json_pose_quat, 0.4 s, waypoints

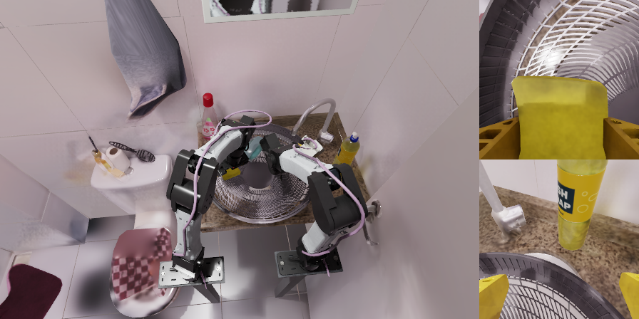R 308 -250 137, 33 -82 -47, -92 -39 4, 93. L 335 50 90, 11 21 -97, 48 -86 -13, 60. Camera -171 36 930, 54 -3 -84, -8 -100 -1
{"right": {"position": [0.308, -0.250, 0.137], "rotation": [0.296, 0.721, -0.466, 0.419], "gripper": 0.093}, "left": {"position": [0.335, 0.050, 0.090], "rotation": [0.089, -0.962, -0.244, -0.081], "gripper": 0.060}}

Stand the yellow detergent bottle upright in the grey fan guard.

{"right": {"position": [0.305, -0.287, 0.173], "rotation": [0.335, 0.671, -0.462, 0.473], "gripper": 0.094}, "left": {"position": [0.321, 0.027, 0.049], "rotation": [0.093, -0.959, -0.255, -0.087], "gripper": 0.051}}
